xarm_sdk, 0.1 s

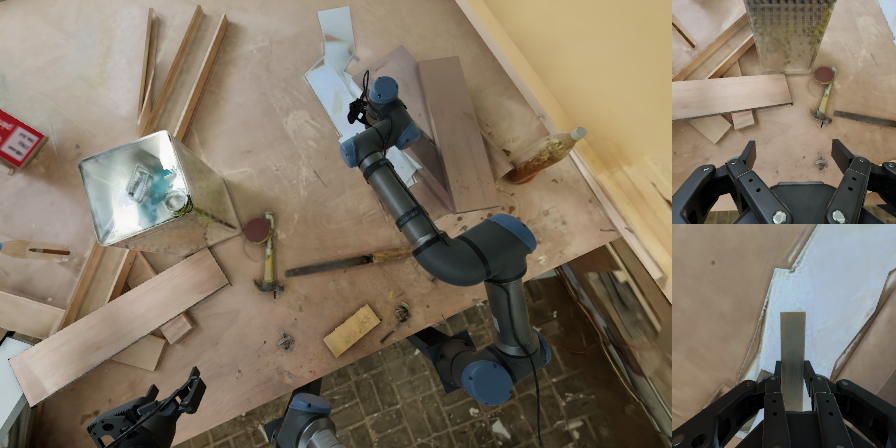R 845 -358 75, 0 0 -100, 63 -78 0, 27. L 380 364 415, 48 -2 -88, -2 -100 1, 88. Camera 439 -38 1083, 17 -7 -98, -40 -92 0
right.set_servo_cartesian([845.1, -358.0, 74.7, 179.8, -0.2, 38.9])
right.set_gripper_position(264)
left.set_servo_cartesian([379.6, 364.1, 415.0, 179.2, -28.8, -0.6])
left.set_gripper_position(850)

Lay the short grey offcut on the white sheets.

right.set_servo_cartesian([858.8, -374.6, 39.1, 179.7, 0.3, 45.0])
right.set_gripper_position(156)
